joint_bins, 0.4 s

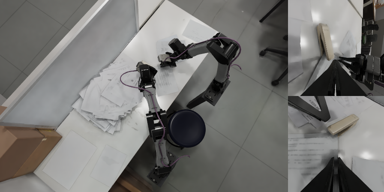R joints -2 111 47 2 -34 -44, 383 -230 23, 42 55 -72, 78 -63 -2, 8. L joints -43 139 103 -8 21 -53, 416 -152 68, 25 -72 -65, -8 -68 73, 0. Camera 204 217 1166, 13 -17 -98, -80 -60 0

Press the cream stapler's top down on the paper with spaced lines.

128 99 100 126 128 128 0 136 91 96 122 132 133 38
